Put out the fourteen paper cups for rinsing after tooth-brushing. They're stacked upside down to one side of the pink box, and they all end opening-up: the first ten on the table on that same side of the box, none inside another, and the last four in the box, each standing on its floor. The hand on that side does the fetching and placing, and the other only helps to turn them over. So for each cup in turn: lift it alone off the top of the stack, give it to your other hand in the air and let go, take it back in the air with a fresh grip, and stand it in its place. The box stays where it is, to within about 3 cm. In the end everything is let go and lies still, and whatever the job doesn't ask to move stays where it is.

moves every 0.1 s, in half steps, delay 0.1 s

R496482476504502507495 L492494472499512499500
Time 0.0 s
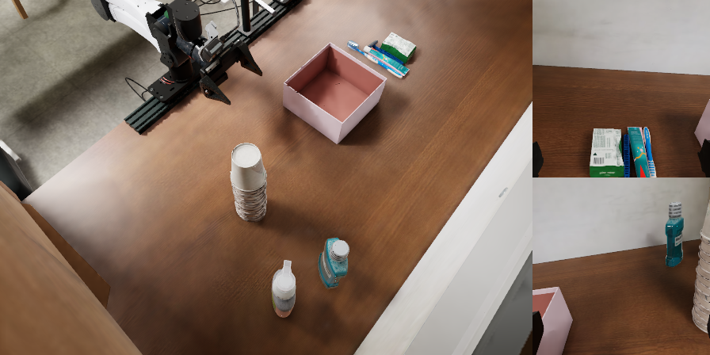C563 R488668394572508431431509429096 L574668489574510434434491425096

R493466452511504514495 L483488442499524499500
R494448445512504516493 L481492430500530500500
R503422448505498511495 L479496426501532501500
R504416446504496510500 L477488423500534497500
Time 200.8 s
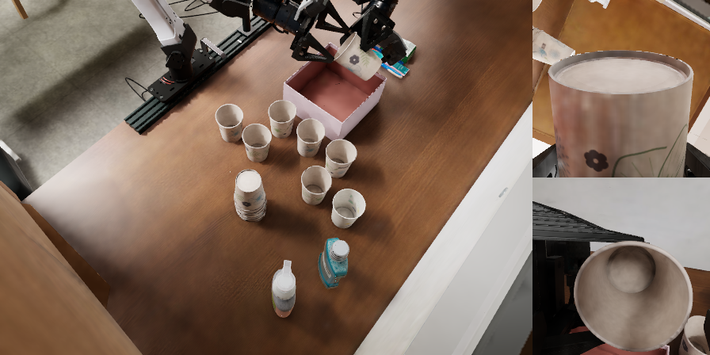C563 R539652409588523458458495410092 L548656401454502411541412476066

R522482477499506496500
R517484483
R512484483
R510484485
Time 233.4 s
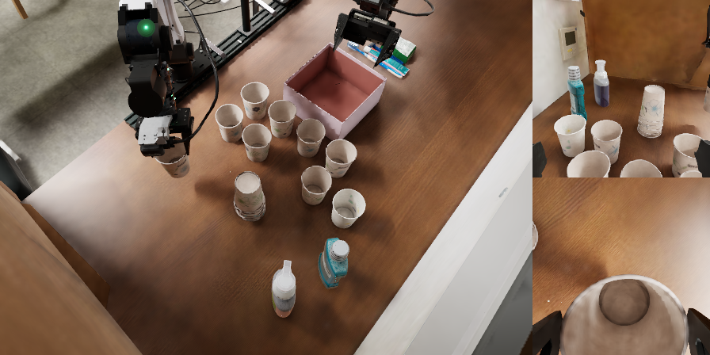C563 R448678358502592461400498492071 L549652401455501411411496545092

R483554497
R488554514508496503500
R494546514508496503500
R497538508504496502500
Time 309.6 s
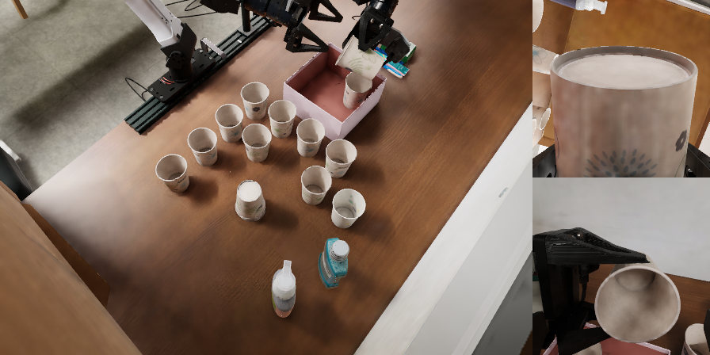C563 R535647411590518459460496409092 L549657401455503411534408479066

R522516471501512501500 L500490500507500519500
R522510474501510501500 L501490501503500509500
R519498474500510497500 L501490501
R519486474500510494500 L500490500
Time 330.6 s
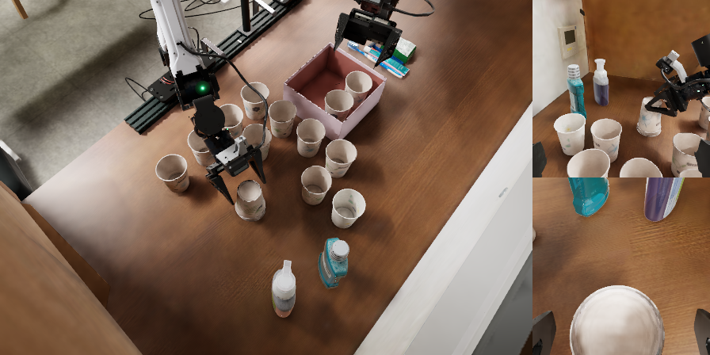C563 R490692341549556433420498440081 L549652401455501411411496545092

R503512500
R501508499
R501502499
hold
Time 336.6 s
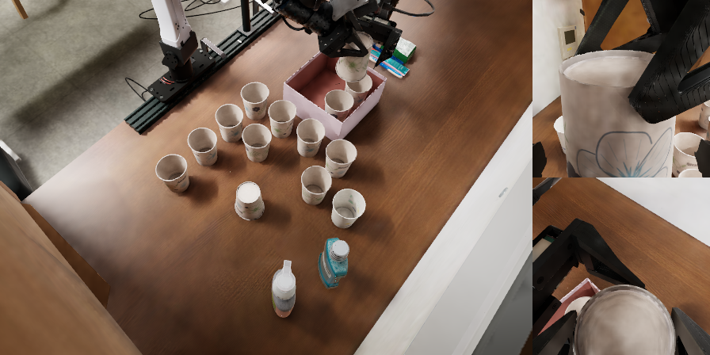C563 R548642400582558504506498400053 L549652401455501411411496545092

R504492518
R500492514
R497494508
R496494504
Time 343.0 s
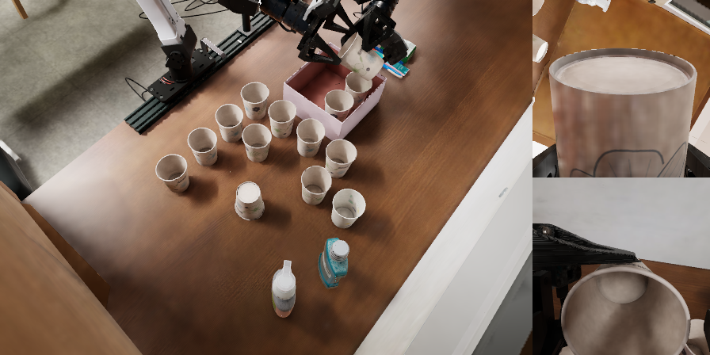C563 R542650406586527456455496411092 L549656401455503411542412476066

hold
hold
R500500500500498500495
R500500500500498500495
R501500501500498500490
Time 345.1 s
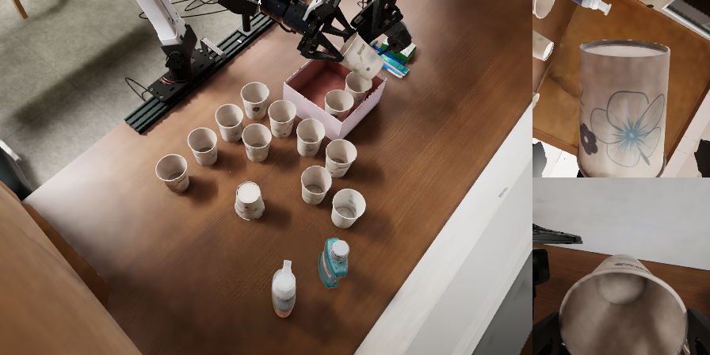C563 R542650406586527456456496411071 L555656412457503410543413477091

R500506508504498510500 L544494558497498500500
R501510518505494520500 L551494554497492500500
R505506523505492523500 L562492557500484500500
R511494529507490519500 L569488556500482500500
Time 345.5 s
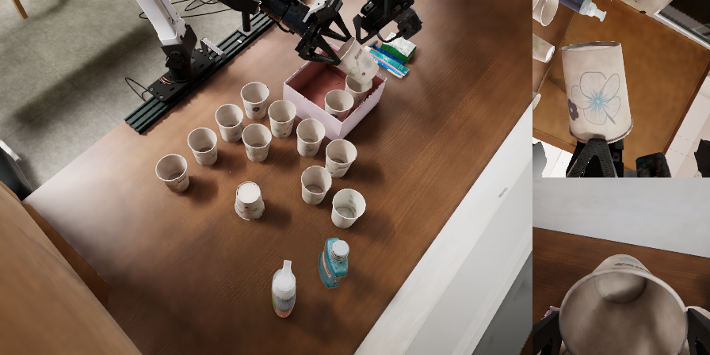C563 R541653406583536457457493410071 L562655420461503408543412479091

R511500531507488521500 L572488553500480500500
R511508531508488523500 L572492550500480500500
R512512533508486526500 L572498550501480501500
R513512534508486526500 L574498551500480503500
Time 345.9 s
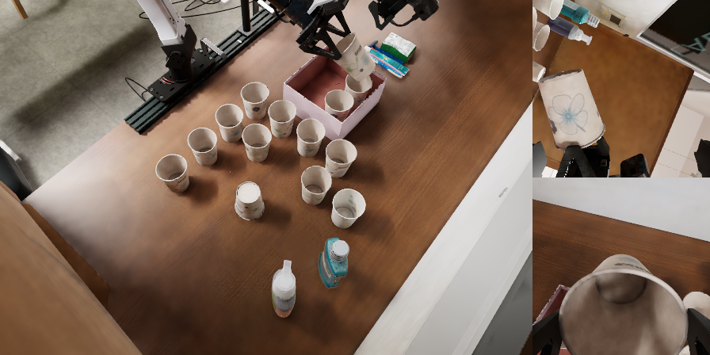C563 R541653410578550463463489408071 L576652430475502403545412487091

R515510533509486524500 L574496551500480503500
R513512534509486524500 L574496551500480503500
R513512534509486524500 L574492551500480503500
R512512536509486524500 L574492551501480504500
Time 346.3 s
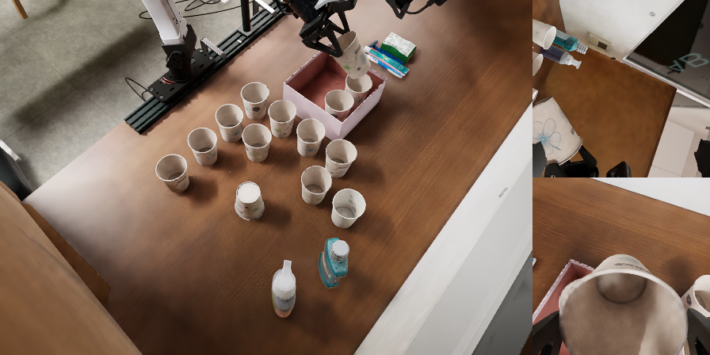C563 R542655414572562468469488406071 L587650437486502401546411492091

R512514536508486526500 L575492550501480504500
R512514536508486526500 L577486549500480503500
R513514534508488526500 L578478547499480499500
R510514534508488526500 L581472547497480497500
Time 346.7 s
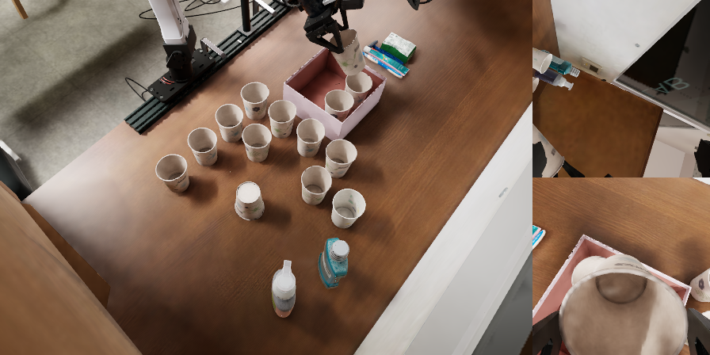C563 R543657419561575476477488404071 L600651447500503400549413497091

R510516534508488526500 L585470549497478497500
R510516534508486526500 L586474548497478497500
R510516534509486527500 L588478546499478499500
R509516533509488524500 L585484543500478500500
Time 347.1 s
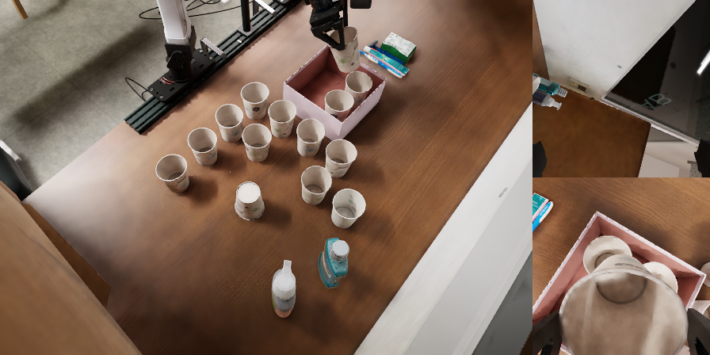C563 R544658422551584481483488402071 L609647455511502401547412503091

R509514530508488520500 L581494539500480503500
R506514527508490517500 L573500533500482503500
R507512521507492513500 L559506521500486503500
R506516527507490519500 L544508511508492468500
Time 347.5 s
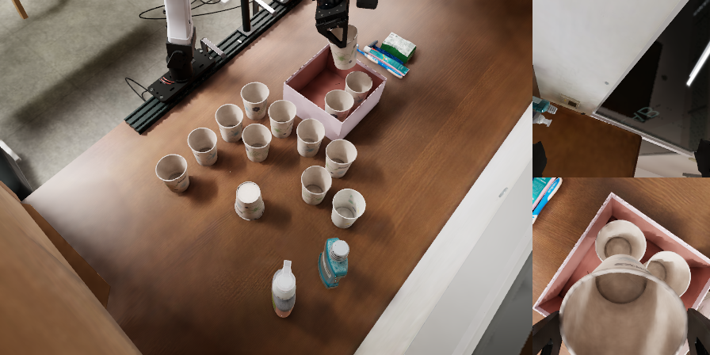C563 R545659425542590486489490401071 L618644461520502402546411508091

R505518531508488526500 L534508507513494438500
R508520534508488526500 L531508504519496421500
R508518526508492517500 L530508505514496440500
R505516523508492514500 L530508505513496441500
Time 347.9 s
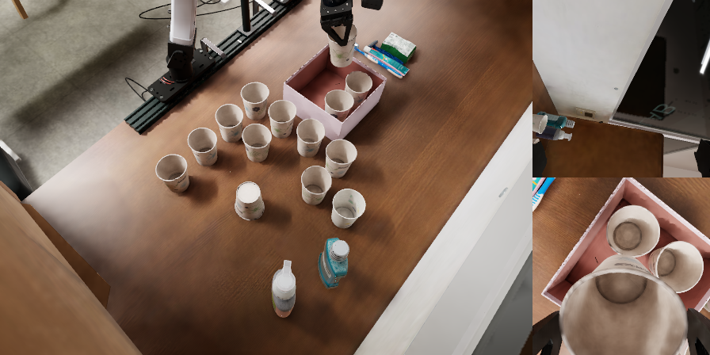C563 R545661428532594489494491401071 L619644461521502402522403503091

R502514523507492516500 L530506505513496441500
R505516526507490519500 L530508505514496437500
R505520528507490521500 L528506504514496434500
R505520526508492520500 L528506504513496438500
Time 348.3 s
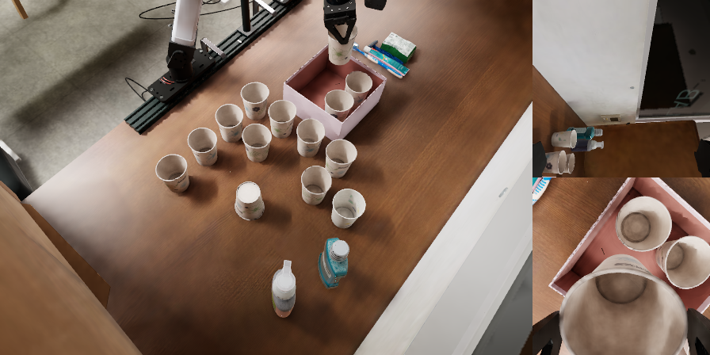C563 R546661430524597492497493400071 L620644461521502402493400497091

R504516518507494513500 L530506505510496455500
R502512514504496507500 L528506504505496473500
R500508511503496506500 L528506504503496486500
R498510510503496506500 L528506504502496493500
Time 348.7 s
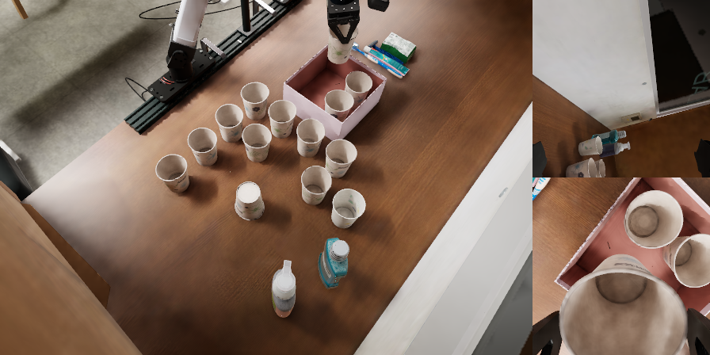C563 R547662432520598494500494400071 L620643461521502402472404492091

R498512510503498506500 L528508504
R498512510503498506500 L528506504
R498508507 L524506505
L514500503
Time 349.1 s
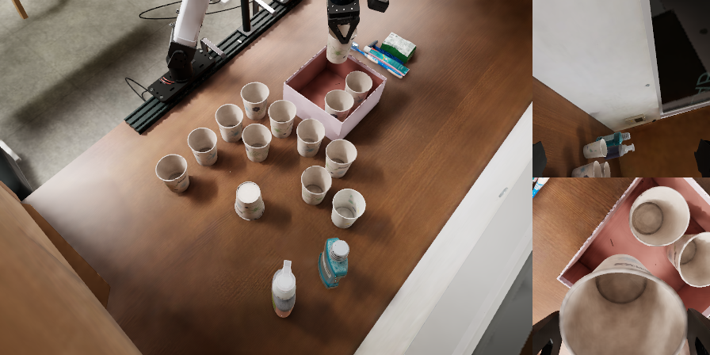C563 R546664433517598495501495400071 L623645462522502403471405491091

L507498502
hold
hold
hold
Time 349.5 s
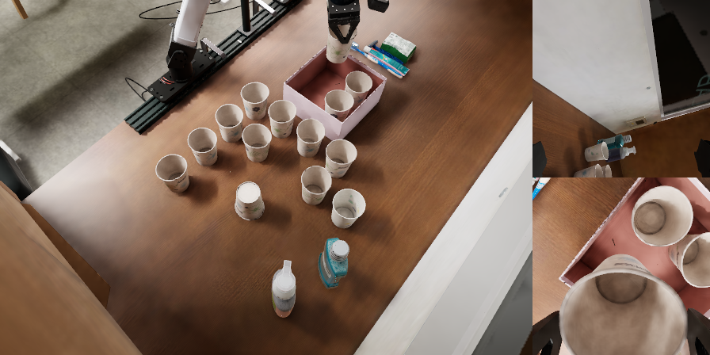C563 R547664433517598496501496400071 L624644462523502403471405491091

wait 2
R497528500 L500500500510500455500
R494556503 L500500500521500409500
R486582502 L499500499529500376500
R480582502 L499502499533500361500
R484546501 L500502500525500390500
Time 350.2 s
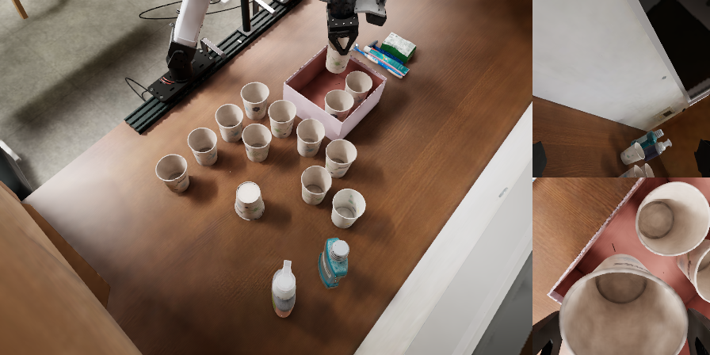C563 R548675434516599496501496400071 L624643462523501403436425484091

R484534501 L499502499524500397500
R489532500 L499502499522500404500
R486536500 L499502499522500407500
R486526500 L499502499517500428500
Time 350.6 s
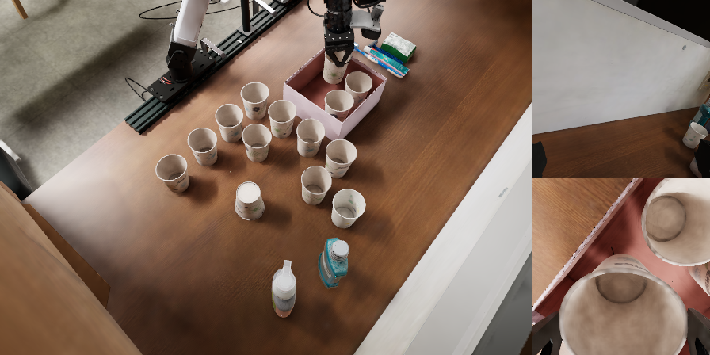C563 R547686434516599496501496400071 L623642462523501403406475478091

R489518500 L497502500511500454500
R492516500 L499502499506500475500
R492518500 L499502499503500489500
R492516500
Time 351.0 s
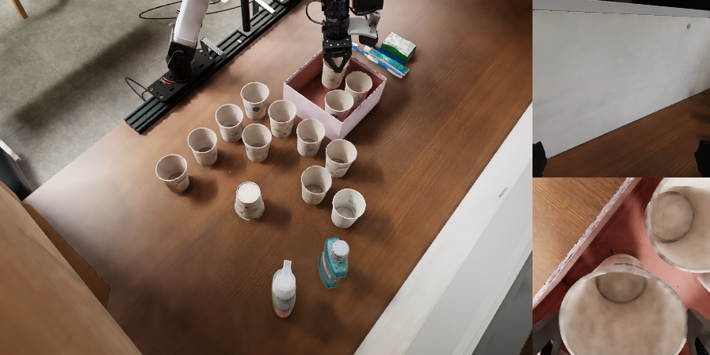C563 R547689434517598496501496400071 L623642462523500403403495477091

R489518500
R489520500
R489522500
R490522498
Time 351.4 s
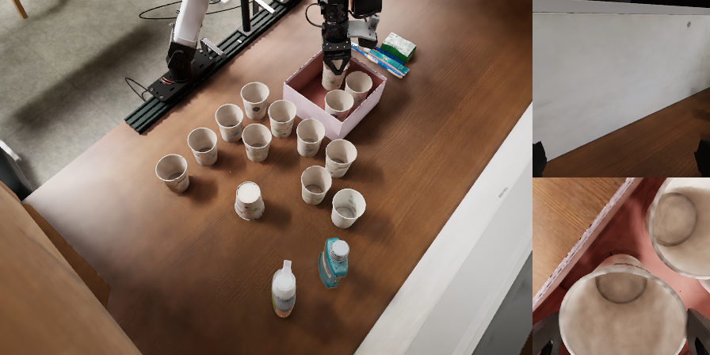C563 R547691434518598496501496400071 L623642462523500403403496477091

R489518500
R487516501
R487514498
R487514498
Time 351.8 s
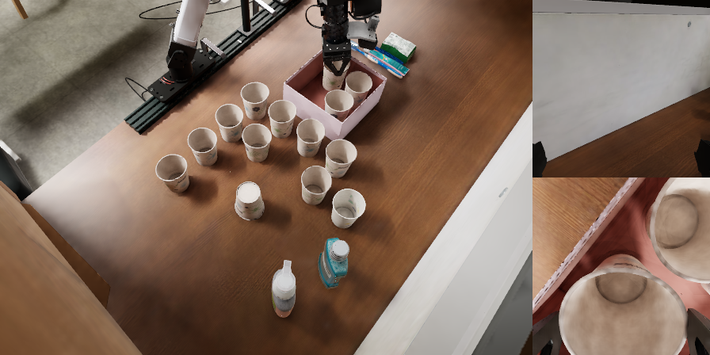C563 R548691434518598496501496400071 L623642462523500403403496477091

R489514500
R489514500
R489510500
R494504500
hold
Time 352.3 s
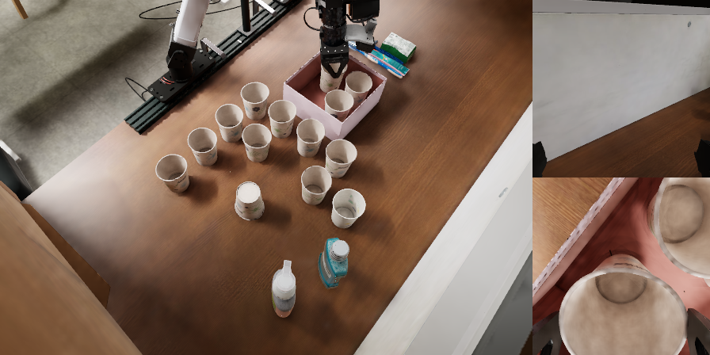C563 R546694434516599496501496400071 L623642462523500403403496477091

R501496499
R500496500
R500496500
R500496500
R501496499
R500494500
R501494499
R501496499
R500494500500500497514
R500494500500500497510
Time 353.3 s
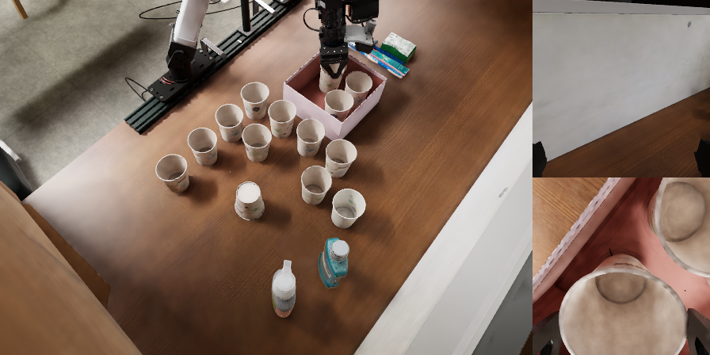C563 R546694434517599496501496400075 L623642462523500403403496477091

R504466499499500490505
R508436500499500482500
R510412499501500475500
R508404500501500472500
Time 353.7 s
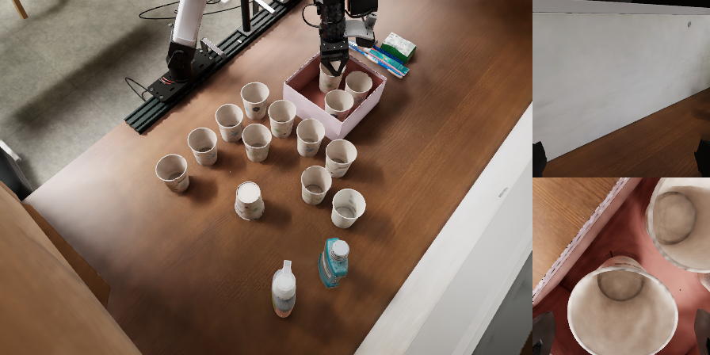C563 R546688434522597496501495400081 L623642462523500403403496477091

R491420484499504479500
R475436465498510486500
R459470445495516489500 L476504484500506500500
R449498429493522490500 L454506463500512500500
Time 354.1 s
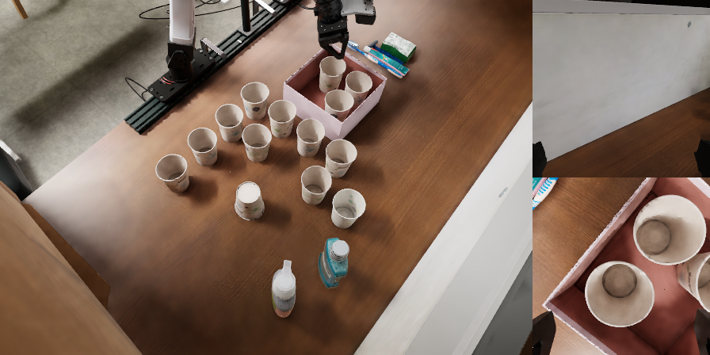C563 R544673431537593495498495400081 L623642462523501403403496477091

R447512421492524491500 L438510452500516500500
R446516419492526491500 L428502444500520497500
R446514419490526490500 L426492449497518494500
R445512422490524490500 L426486451497518491500
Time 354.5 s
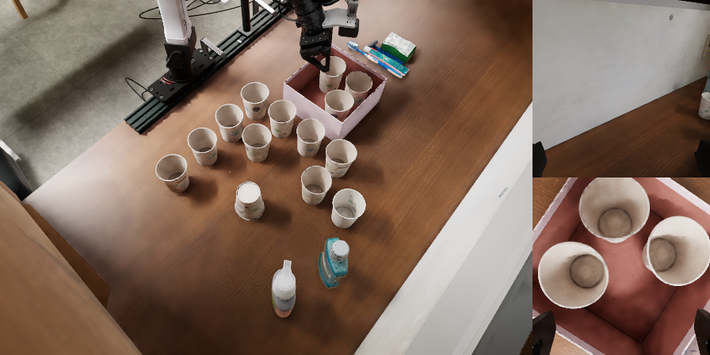C563 R535675420543589487485493401081 L614647453513502401401492487091

R445512422490524490500 L425486450496518493500
R445514422490524490500 L425486450496518493500
R445516422490524490500 L426488451497518494500
R444516424492522491500 L426488451497516494500
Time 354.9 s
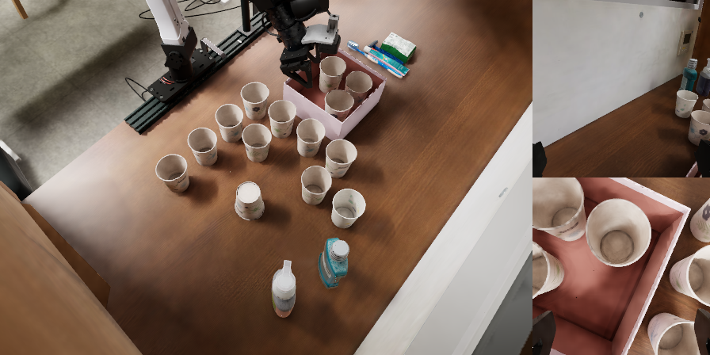C563 R526676408548584477471491405081 L602648443502502400400493498091

R443516422492522491500 L428488453497516494500
R445516425492522491500 L429488451496516493500
R445518428493520490500 L430488453496516493500
R445518431495520491500 L429492451497516494500
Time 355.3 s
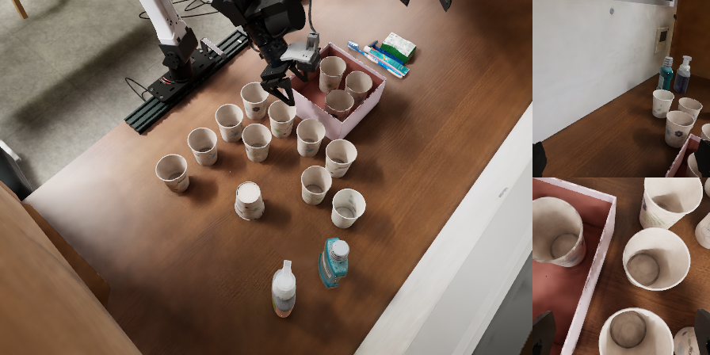C563 R517677395551579465457489411081 L591648434492502400401493508091

R445520433495520491500 L430496453496516496500
R448518436496518490500 L432498452496516496500
R447520435496518490500 L433504450497516497500
R448520436499518490500 L436512447500516500500
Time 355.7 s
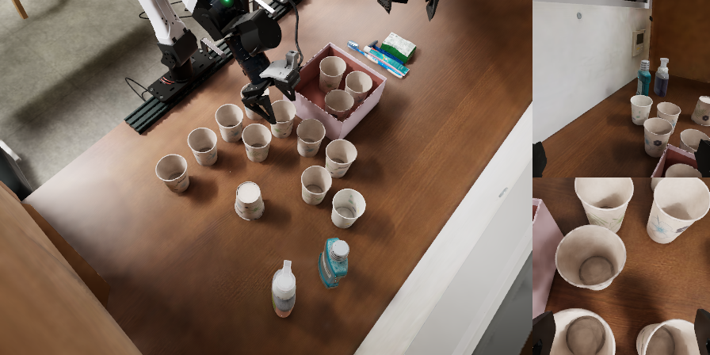C563 R508679385552573456446488417081 L581647427483501401402496517091

R449520438499516490500 L438514446500516500500
R449520438497516489500 L441508446499516499500
R449520441497516489500 L442498445496516496500
R449520441499516487500 L444490441494516494500
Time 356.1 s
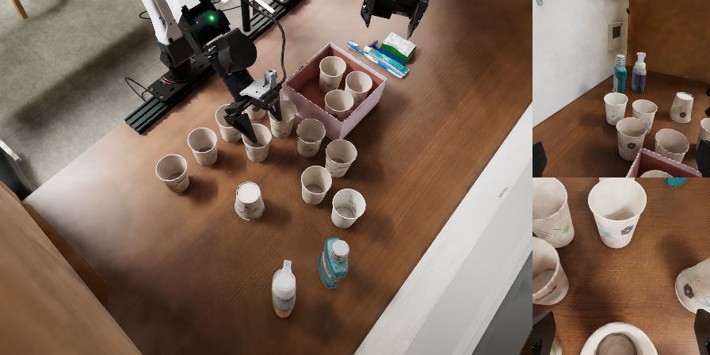C563 R499680373551567446434490425081 L569652419473503404404493527091

R449522441499516487500 L444488441493516496500
R453528445502514490500 L446490443493516496500
R468532467506508494500 L464490459493510496500
R475532474507506496500 L470488465493508496500
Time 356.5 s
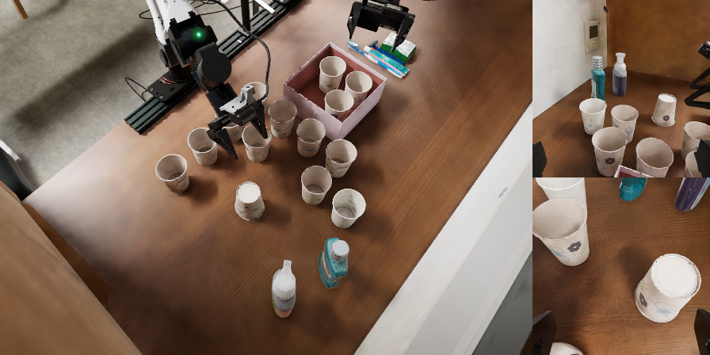C563 R491681363549560437426492434081 L559653410464503407407493536091

R478526474506506494500 L474486467493508496500
R477526473504506496500 L473486465493508496500
R479528478504506496500 L475488471494508497500
R482526481506504497500 L479488475494506497500
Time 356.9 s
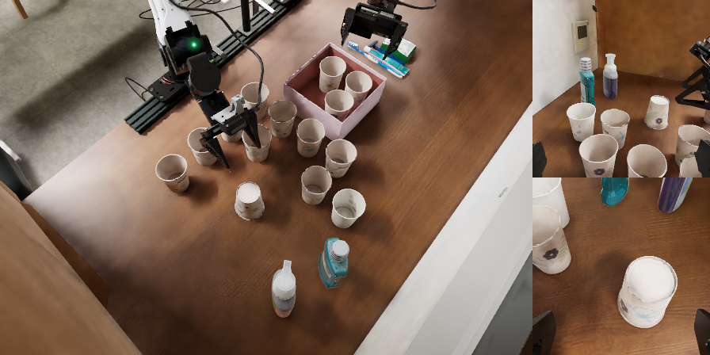C563 R487682358549557434422494437081 L554654406460503409409494540091

R483526485509504497500 L484486477494506497500
R486524485506502497500 L485486478494504497500
R489520486504502496500 L486486480494504497500
R488522487506504497500 L486488480494504497500
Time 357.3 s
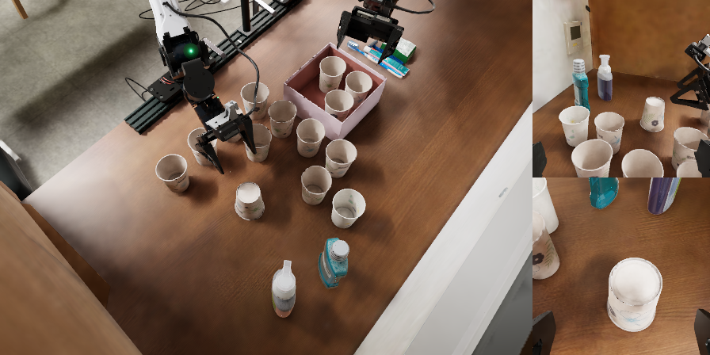C563 R485682355548556432421495439081 L551654404457502410410494543091

R488526490507504499500 L486488480494504497500
R492524494507502499500 L491488484496504498500
R493524498507502499500 L495486486
R494522500508500500500 L497486489
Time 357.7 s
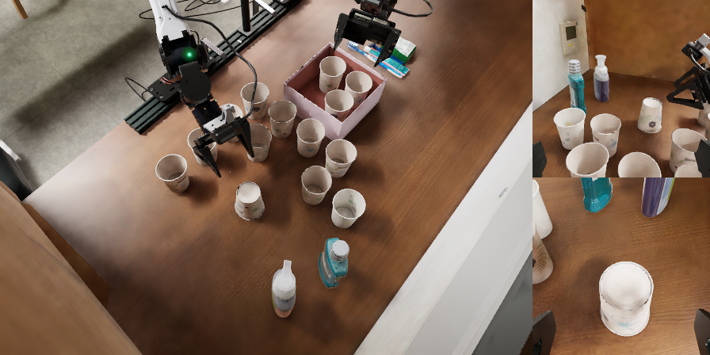C563 R483683353548555431420495440081 L550654402456502410410494544091

R494522500508500500500 L497488491
R496522498508500500500 L497490491
R497522500507500502500 L497490491
R497516500 L496492493
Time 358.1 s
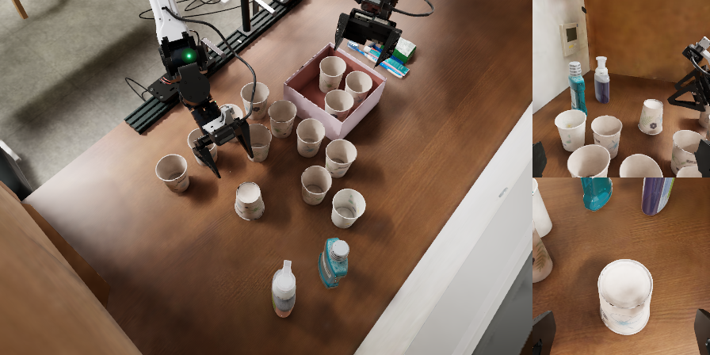C563 R483684353548556432420496440081 L550653402456502410410495544091

R499506499 L496494496
R500504500 L499496499
hold
hold
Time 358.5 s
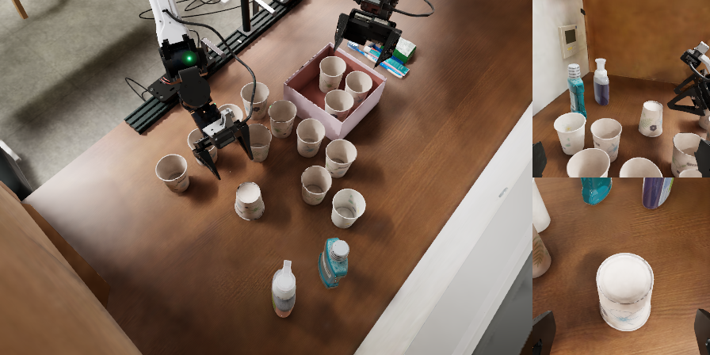C563 R483685353548557433420497440081 L549653401455501411411495545091

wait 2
R510514485
R521528469
R528536460
R527522458
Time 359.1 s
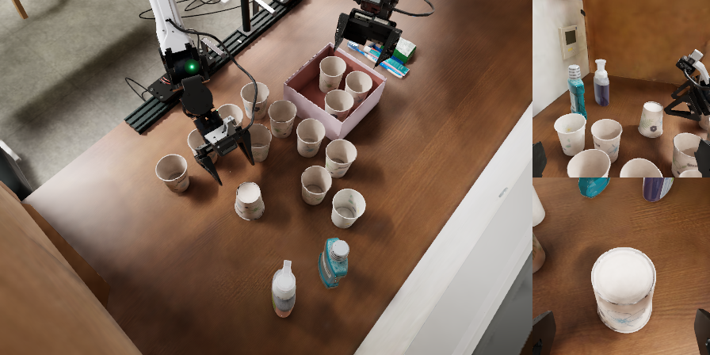C563 R484692351547559435420498440081 L549652401455501411411495545091

R528506460494502497500
R519492468494504497500
R518492472494504497500
R516490471493504496500
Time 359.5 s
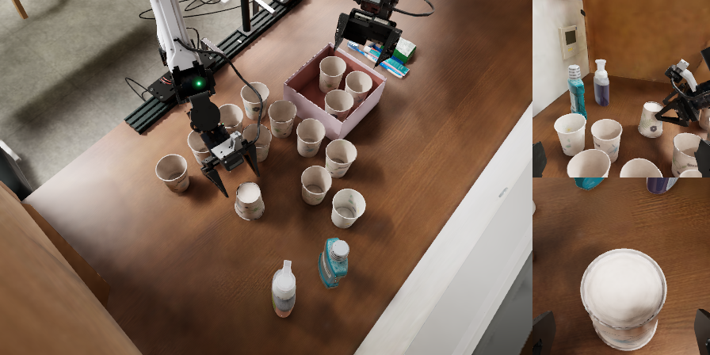C563 R487696347547559435420498440081 L549652401455501411411495545091

R518492472494504497500
R516494474494504497500
R516490474493504498500
R516492474493504498500
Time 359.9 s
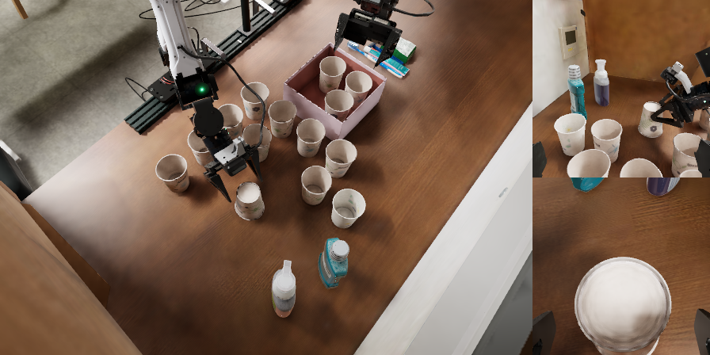C563 R488697345548559435420498440081 L549652401455501411411495545091

R515492475494502497500
R512490478494502497500
R510484482494504497500
R508482482494504497500
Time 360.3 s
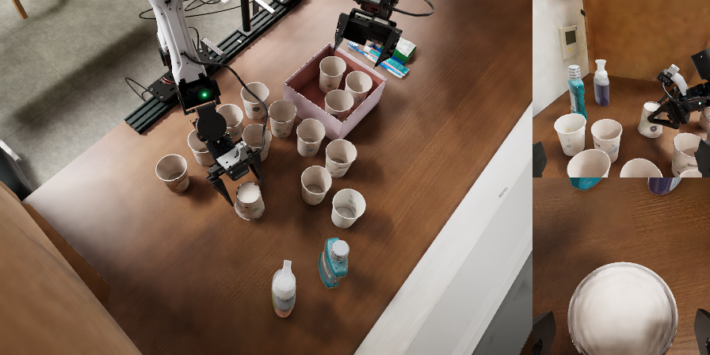C563 R489699344547560435420498440081 L549652401455501411411495545091

R509480483493504498500
R509480483493502498500
R507482485494502497500
R506484486494502497500
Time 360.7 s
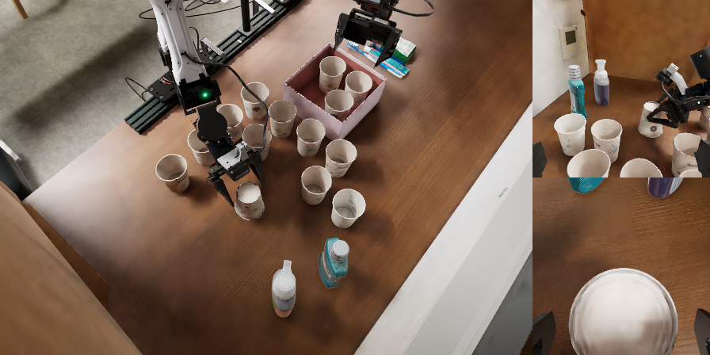C563 R490698343548559434420498440081 L549652401455501411411495545091

R504492493
hold
hold
hold
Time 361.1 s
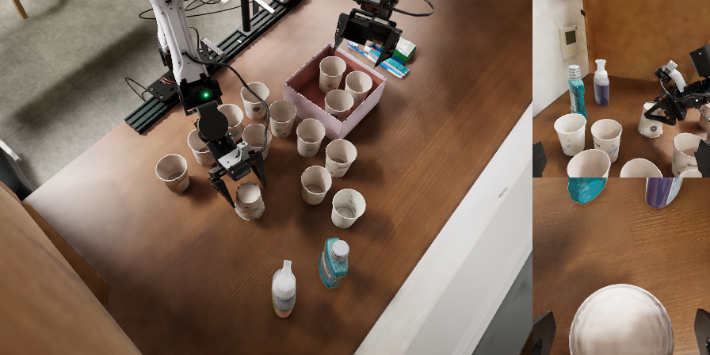C563 R490697342548557433419497441081 L549652401455501411411495545091

R500500500500500500495
R500500500500500500495
R500500500500500500490
R500500500500500500490
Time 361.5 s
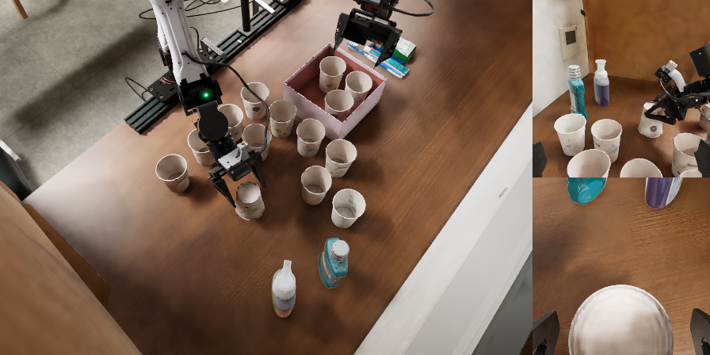C563 R490697342547557433419497441073 L549652401455501411411495545091

R500500500500500500490
R500500500500500500490
R500500500500500500490
R500500500500500500490
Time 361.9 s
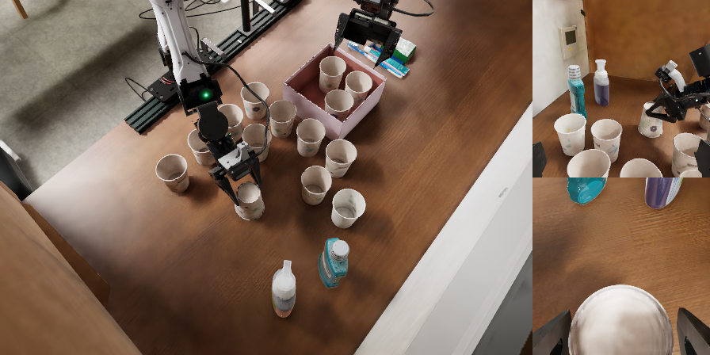C563 R490697342547557433419497441059 L549652401455501411411495545091

R500500500500500500490
R500500500500500500490
R500500500500500500495
R500500500500500500495
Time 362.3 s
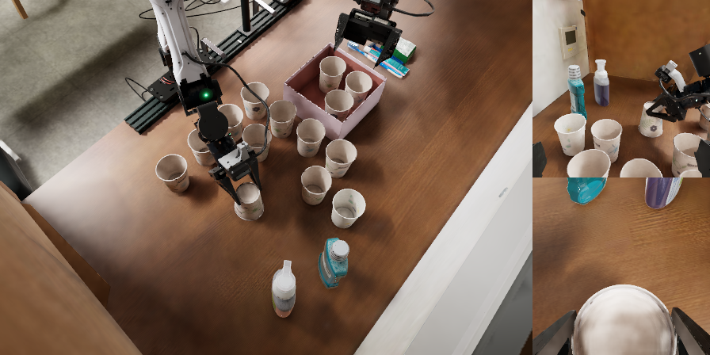C563 R490697342547557433419497441054 L549652401455501411411495545091

R500486500500500500495
R500470500500500500505
R500438500
R499406501
